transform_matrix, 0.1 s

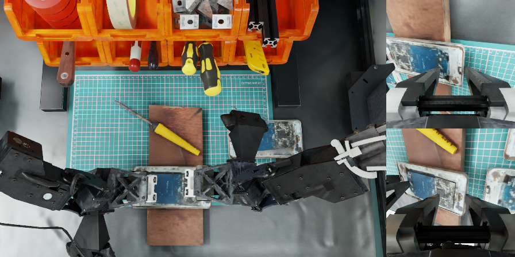R -149 -56 60, 1 43 -91, -3 -90 -43, 40. L -151 81 40, -1 -39 -92, 3 92 -39, 39. Camera -151 -9 689, 18 -4 -98, -2 -100 3
right matrix: 0.999 -0.034 0.012 -0.149 -0.035 -0.904 0.425 -0.056 -0.004 -0.425 -0.905 0.060; gripper: 0.040
left matrix: -0.999 0.031 -0.007 -0.151 0.032 0.919 -0.392 0.081 -0.006 -0.392 -0.920 0.040; gripper: 0.039

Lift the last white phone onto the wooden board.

right matrix: 0.999 -0.031 0.023 -0.147 -0.037 -0.914 0.403 -0.058 0.008 -0.404 -0.915 0.044
left matrix: -1.000 0.018 -0.018 -0.149 0.024 0.903 -0.428 0.068 0.009 -0.428 -0.904 0.046
